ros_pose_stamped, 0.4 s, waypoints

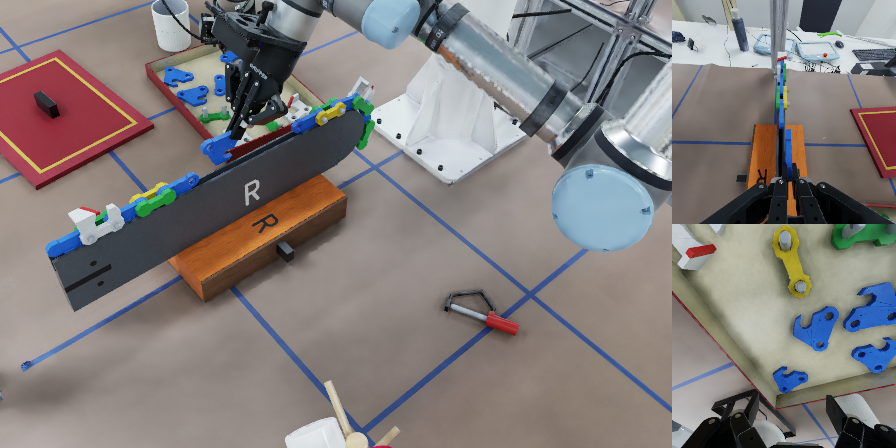R 232 -444 70, -23 -41 -88, 87 -48 0, 88. L 511 -35 237, 49 -6 -87, 0 -100 7, 8. Camera 936 621 904, -47 -46 -75, -75 66 7
right_pose: {position: {x: 0.2319, y: -0.4445, z: 0.0704}, orientation: {x: 0.836, y: 0.492, z: -0.208, w: 0.123}}
right_gripper: {position: 0.0876}
left_pose: {position: {x: 0.5108, y: -0.0347, z: 0.2366}, orientation: {x: 0.966, y: 0.008, z: 0.255, w: 0.034}}
left_gripper: {position: 0.0083}

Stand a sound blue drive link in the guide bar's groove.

right_pose: {position: {x: 0.2317, y: -0.4442, z: 0.0702}, orientation: {x: 0.836, y: 0.493, z: -0.209, w: 0.124}}
left_pose: {position: {x: 0.5138, y: -0.0260, z: 0.2391}, orientation: {x: 0.970, y: -0.001, z: 0.242, w: -0.001}}
left_gripper: {position: 0.0001}
